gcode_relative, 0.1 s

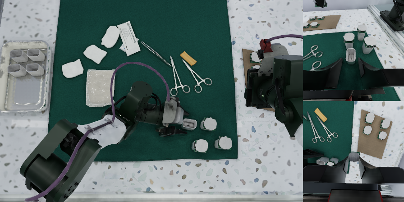R 361 -269 119, 54 4 -84, 8 -100 1, 34. L 290 -82 28, -15 -96 -25, -99 15 2, 53. Camera 160 8 843, 24 2 -97, 0 -100 -2

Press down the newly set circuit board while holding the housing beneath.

T1 G91 G1 X-18.4 Y20.0 Z-1.8 A0.0 B0.5 C-1.7 S22.4
T2 G91 G1 X-0.2 Y0.8 Z-3.2 A-1.1 B0.4 C0.2 S53.8
